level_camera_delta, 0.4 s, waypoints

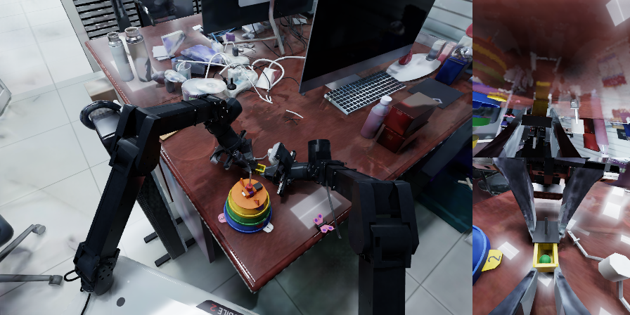R 99 643 496, -82 45 34, 37 -3 93, 21. L 46 625 514, 56 79 -24, 34 4 94, 33. Camera 654, 0 75 66, 100 0 0

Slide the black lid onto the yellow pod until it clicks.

R496501498499498502479 L498498502501499500468
